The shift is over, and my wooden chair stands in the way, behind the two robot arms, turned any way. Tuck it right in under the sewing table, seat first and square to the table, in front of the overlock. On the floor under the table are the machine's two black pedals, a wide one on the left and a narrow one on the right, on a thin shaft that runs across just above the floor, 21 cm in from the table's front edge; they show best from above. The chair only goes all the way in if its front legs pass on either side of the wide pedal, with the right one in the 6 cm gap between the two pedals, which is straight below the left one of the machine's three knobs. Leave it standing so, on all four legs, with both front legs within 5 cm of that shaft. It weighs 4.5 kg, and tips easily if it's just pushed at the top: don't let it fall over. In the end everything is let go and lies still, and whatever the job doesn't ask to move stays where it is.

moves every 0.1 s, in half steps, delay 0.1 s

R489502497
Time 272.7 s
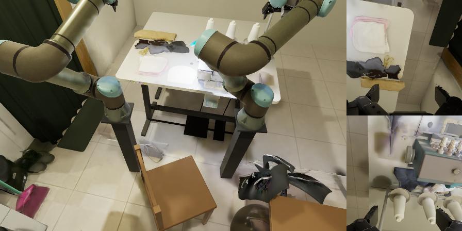C551 R633639526503588548400499508088 L411635542505587549400502507088

R477504492 L502500499
R468504491498498501500
R470504490 L504500499
R470504490496498501500 L503502497
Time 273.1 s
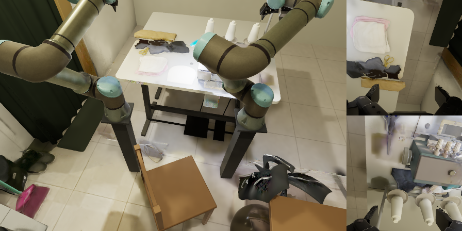C551 R628639525502588547400499507088 L411635542505587549400502507088

R469504488 L505502496
R467504489498498501500 L505502496
R467504489 L505502496
R470504490498498501500 L503502497
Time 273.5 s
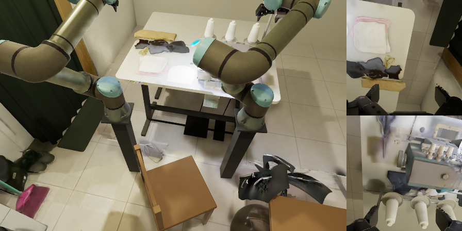C551 R623640523501589546400498506088 L412635542505587549400502507088

R469504488 L505502496
R471504488498498499500 L507502496
R469504488498498499500 L507502496498498499500
R469506488 L507502496
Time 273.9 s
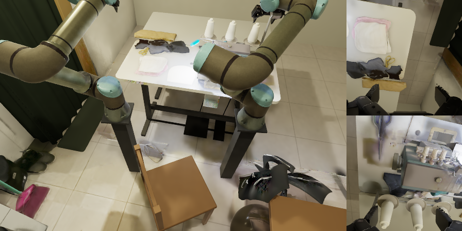C551 R617641520501590545400499505088 L413635541505587548400502507088

R469506488498498501500 L508500498
R471506486 L508500498
R471504488498496501500 L507500496
R476504490 L505500496
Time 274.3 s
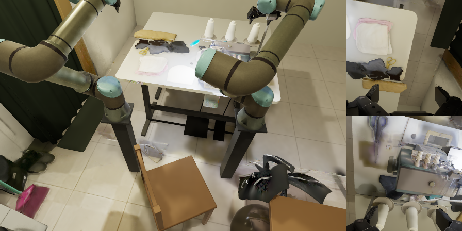C551 R612642518500590544400499504088 L415635541505588548400502506088

R476504490 L507502496
R473504487498500501500 L507504496
R471504486 L509504495
R471506486496498501500 L509502495
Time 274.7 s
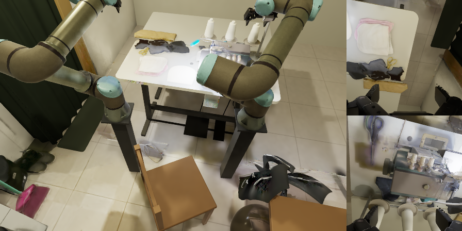C551 R607643516500591542400498503088 L416636540505588548400502506088

R471506486 L509502495498498501500
R471506486 L510502493
R471506486498498501500 L509502495
R478504488 L507500496
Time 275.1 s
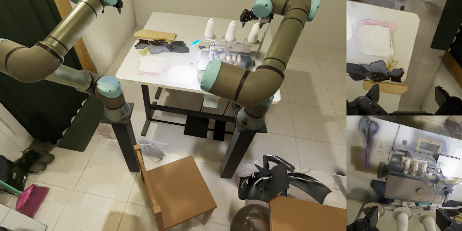C551 R602644514499591541400498502088 L418636539505588547400502506088

R478504488 L507502496
R477504486 L510502493
R472506483498498501500 L513504494498500499500
R472506483 L513504494
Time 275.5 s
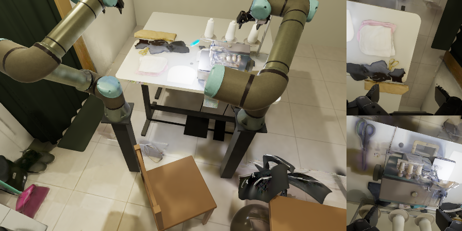C551 R597645511498591541400497501088 L420636538505588547400502506088

R472508483498498499500 L513504494
R472506483498498499500 L512500492
R472506483 L510502493500498500500
R478504488 L509502495
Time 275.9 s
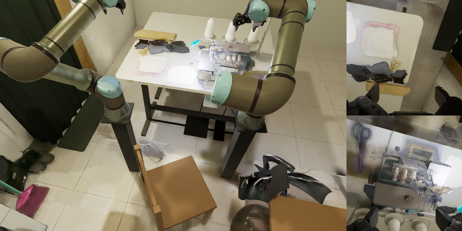C551 R592646508498592539400498499088 L422637537505589546400503505088

R477506486500498500500 L511504495
R479506486 L510504493498500499500
R473506481498498501500 L514504492
R474506483 L514504492
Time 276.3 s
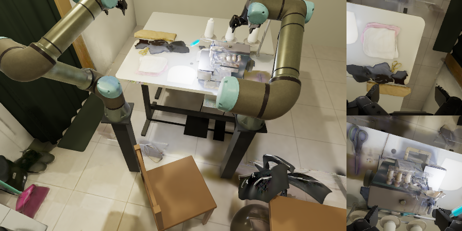C551 R588647506497592538400498499088 L424638536505589545400504505088

R473506481496498501500 L517502493500498500500
R476506482 L512502492
R475506480 L514502492
R479504486500498500500 L510502493
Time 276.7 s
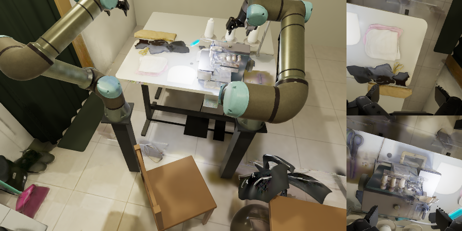C551 R583648502496593537400497498088 L427638534505589545400504504088

R479506486 L512504492498498499500
R478506484498498501500 L512504492
R477508478 L516504491
R477508478498498501500 L518502490
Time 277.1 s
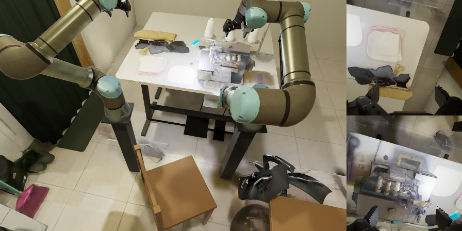C551 R579649499496593536400497497088 L429639533505590544400504503088

R477508478 L516504491
R475506480498498501500 L516506491498498499500
R475506480 L516504491
R481506485498498501500 L512502492
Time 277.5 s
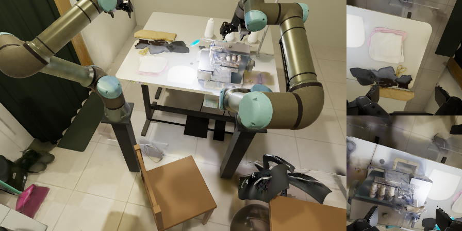C551 R574651495495594535400496496088 L432639531505590543400505502088

R482508482 L514502492
R482508481498498499500 L514502492
R478510475 L519504488
R478508477498498501500 L517504488498498499500
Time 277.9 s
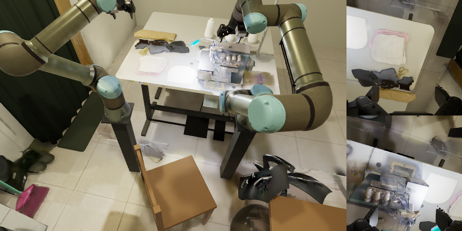C551 R571652491495594534400497494088 L435640530505590543400505502088

R479508479 L517506488
R478508477498498501500 L517506488
R478508477 L519504488
R484508482498498501500 L514504490
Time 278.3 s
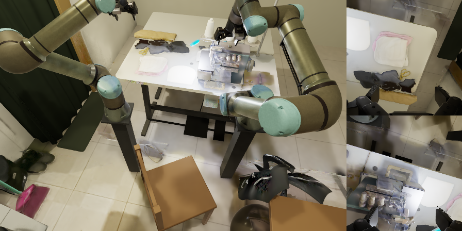C551 R567653487494594533400496493088 L439641527506590542400506501088

R484508482 L515504489498498499500
R483508480498498501500 L517506488
R480508475 L521506487
R482508474498498499500 L521504487
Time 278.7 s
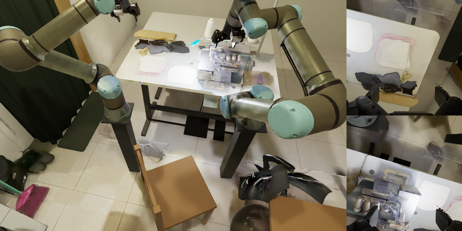C551 R564655484493595532400496492088 L442642525506591541400506500088

R482510474496498501500 L519506486498498501500
R482510476 L519506486
R480510477498498501500 L519506486
R483508480 L516502491499498498500
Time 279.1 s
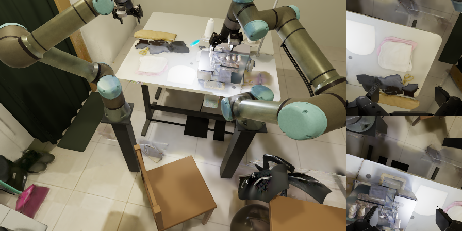C551 R560657479493595530400495491088 L446643523505591540400506499088

R485508479498498501500 L515504489
R487508477 L517506487
R483510472498498501500 L522508483498500499500
R483510472 L520506483
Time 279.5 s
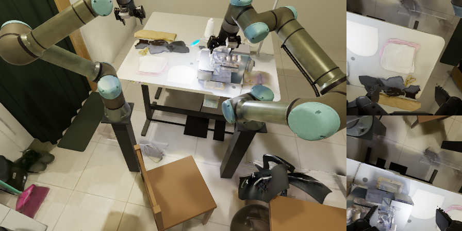C551 R558658474492595529401495490088 L449644520506591540400507499088

R484510474498498501500 L522508483498498499500
R484510476 L522508483
R484510476496498499500 L520508483498498499500
R487508479 L515506487
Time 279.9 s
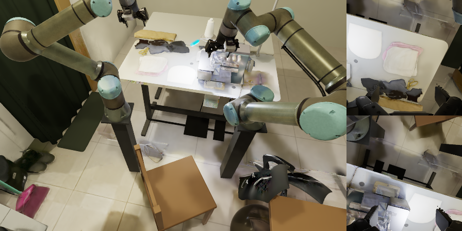C551 R555660470492596528401495489088 L453645517506592539400508498088

R487508479 L516506485
R487506477500498500500 L519508482498498501500
R486510473 L521508481
R486510473498496501500 L521508481498498499500
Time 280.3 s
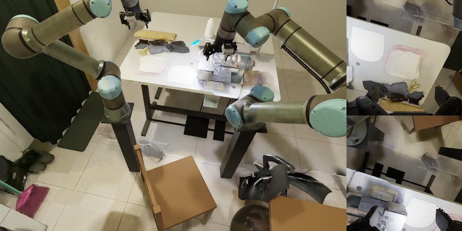C551 R552661465492596527401495488088 L456646514506592538400508496088

R486510473 L521508481
R484510474 L521510479498498499500
R485510471498498501500 L521510479
R487508479 L516508485
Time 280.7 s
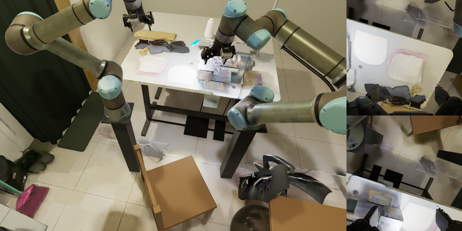C551 R550663460491596526401494487088 L460648511507593537401509495088

R489508478 L518508482498498501500
R487508477498500501500 L517508480
R486510473498498501500 L520510477498498499500
R484510474 L520510477
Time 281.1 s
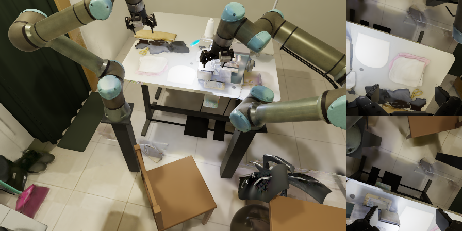C551 R547664456490597524401494486088 L464649507507593536401509494088

R485510471498498501500 L520510477498498499500
R485508471 L520510475
R486510473496498501500 L520510475496498499500
R487508479 L517508480
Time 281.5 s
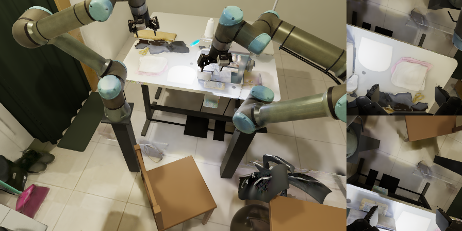C551 R545666451490597523401493485088 L467651503507594534401510493088

R487508479 L514510479
R486508475498498501500 L514510477498498499500
R486508473 L515512473
R486508473 L515512474
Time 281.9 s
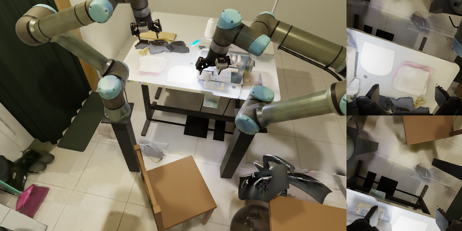C551 R542667446489597522402493484088 L470652499507594533401511492088

R483508472498498499500 L515512473498498499500
R483510472 L515512474
R484508474 L515512473
R487506479499498502500 L513510479
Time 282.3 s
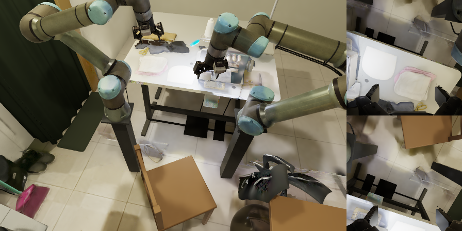C551 R540669441489597520402493483088 L473655494508595532401511491088

R489506478 L510510478498498501500
R486508475 L508510477
R485508471498498501500 L510514470498498499500
R484508474 L510514470
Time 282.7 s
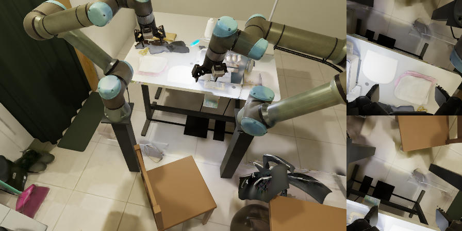C551 R537670437489597519402492482088 L475656489508595531401511490088

R485506471 L510512472498498499500
R483506472498498501500 L508512472
R486506473 L508512472498498499500
R487506479 L508512477
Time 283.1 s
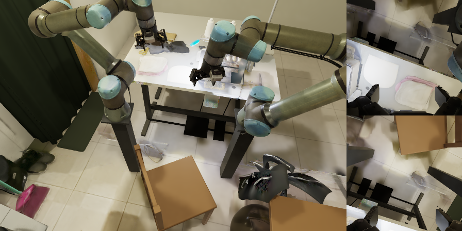C551 R535672432488598518402492481088 L477659484508595530401512489088

R487506477498498501500 L506510477498498499500
R484504476 L505510474
R483506472496498501500 L505512469498498499500
R483506472 L505512469498498499500
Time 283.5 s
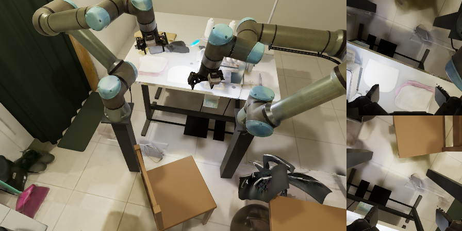C551 R532673427488598517402491480088 L478660479509595529402513488088

R485506471 L506514471
R484506469498498501500 L508512470498498499500
R483506472 L506514471
R485504479 L505510475498498499500
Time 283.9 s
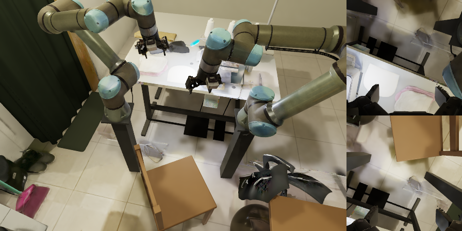C551 R530674422487598515403491479088 L479663474509596527402513486088

R487504477498498501500 L503510476
R487504477 L503510474498498499500
R485506471 L503512470
R483506472498498501500 L503512470496498499500
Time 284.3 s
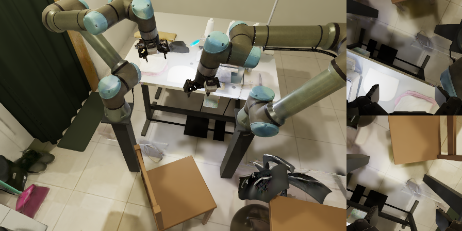C551 R528676417487598514403491479088 L480665469510596526402514485088

R483506472 L503512470
R483506472496498501500 L503514470498498499500
R484506469 L503514468498498499500
R487504477 L501510477
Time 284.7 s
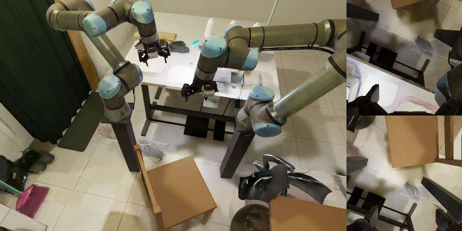C551 R525677412487598512403490478088 L481667463510596525402514484088

R486504475498498501500 L501510475
R487504477 L501510475498498499500
R484504469 L501512468
R483504472498498501500 L499512469
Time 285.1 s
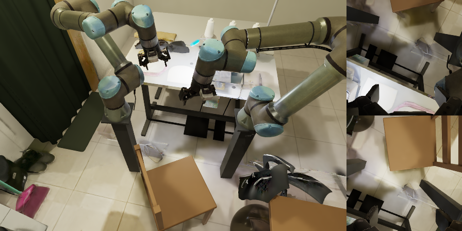C551 R523678407487598511403490477088 L481669459510597523403515482088

R483504472 L501512468498498499500
R483506472498496501500 L499514469
R484506469 L501512470
R487504477 L499510475
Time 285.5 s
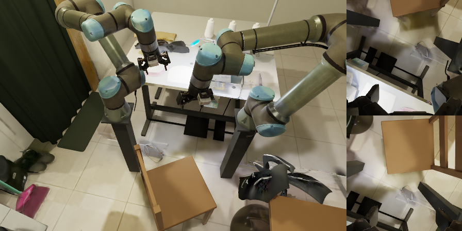C551 R520679402487599510404489475088 L481671453511597522403515481088

R487504477498500501500 L499510475498498499500
R486504475496498501500 L498510473
R484504469 L497512470
R484504469 L497512470498498499500
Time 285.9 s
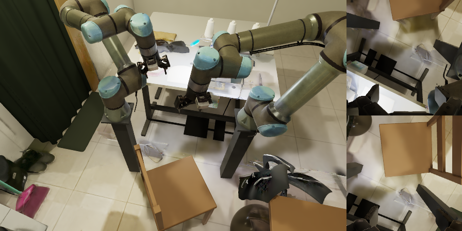C551 R518680398486599509404489474088 L481672448511597521403515480088

R482504470498498501500 L496512468
R483506472 L497512470
R483506472 L497512470498498501500
R487504477498498501500 L497510476
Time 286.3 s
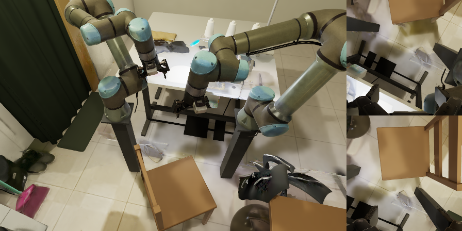C551 R515681392486599508404489474088 L480675443511597520403516479088

R487504477 L496510474498498499500
R486504473 L494510473
R484506469498498501500 L493512469498498499500
R485504471 L493510471
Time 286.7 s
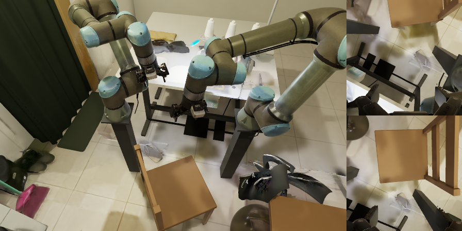C551 R512682388486599507405488473088 L479676438512597519404516478088

R485506471496498501500 L495512470498498499500
R484504469 L495512468
R484506469 L493512469498498499500
R486504475499498502500 L494508475
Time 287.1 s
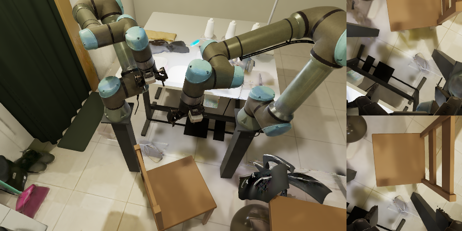C551 R510684383485599505405487472088 L478678432512598518404516477088

R487506477 L493510477498498499500
R486506475 L492510475
R485508471498498499500 L491512469498498499500
R483506472 L491512469
